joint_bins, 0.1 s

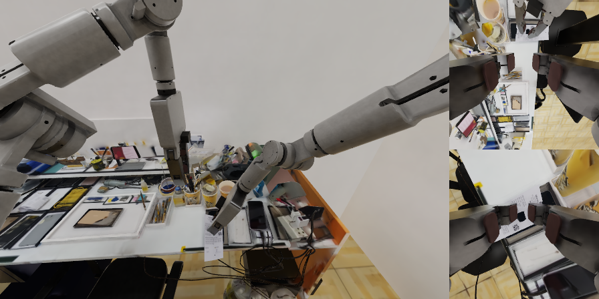R joints 34 98 115 85 7 23 -55, 469 54 31, 17 39 -91, 91 -41 0, 31. L joints -37 96 -7 -46 -117 116 27, 478 153 285, 0 -1 -100, -100 -2 0, 49. Torso joints 97. Base. Camera 53 1 635, 87 1 -49, 0 -100 -1

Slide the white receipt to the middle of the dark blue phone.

128 128 128 127 128 128 128 78 128 128 128 128 128 128 128 122 128 128 128 128
